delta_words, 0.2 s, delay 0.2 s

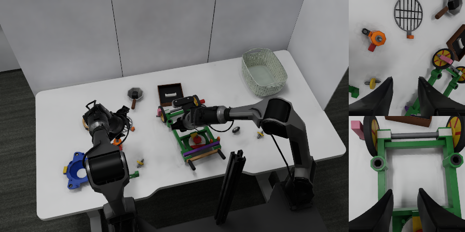R 44 1139 782, -17 87 47, 94 -1 35, 30. L -179 1073 713, 24 89 38, 47 -45 76, 30. Camera 1231, 0 81 58, 100 0 0

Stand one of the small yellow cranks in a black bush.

R right 48 up 18 away 18 cw 3 open 1 L right 7 down 7 near 5 tipnear 3 cw 10 tipleft 5 open 1
